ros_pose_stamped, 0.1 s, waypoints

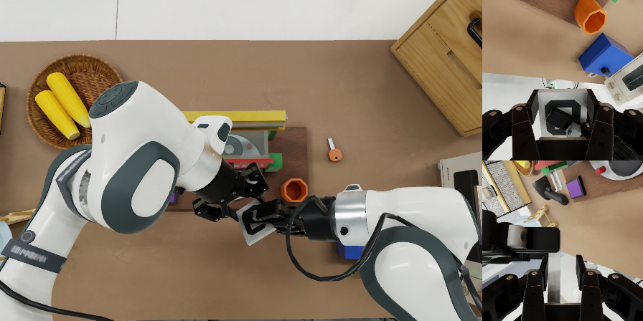R 445 -6 254, -5 85 -52, -39 -49 -78, 34. L 469 1 252, -40 -48 -78, 50 -83 25, 60. Camera 484 11 870, 13 1 -99, -1 -100 -1
right_pose: {position: {x: 0.4453, y: -0.0059, z: 0.2544}, orientation: {x: -0.857, y: 0.161, z: 0.116, w: 0.476}}
right_gripper: {position: 0.0339}
left_pose: {position: {x: 0.4693, y: 0.0014, z: 0.2519}, orientation: {x: 0.919, y: 0.214, z: -0.264, w: 0.198}}
left_gripper: {position: 0.0599}

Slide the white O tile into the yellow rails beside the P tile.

right_pose: {position: {x: 0.4516, y: -0.0011, z: 0.2568}, orientation: {x: -0.849, y: 0.164, z: 0.118, w: 0.488}}
right_gripper: {position: 0.0341}
left_pose: {position: {x: 0.4692, y: 0.0020, z: 0.2515}, orientation: {x: 0.920, y: 0.213, z: -0.264, w: 0.196}}
left_gripper: {position: 0.0202}
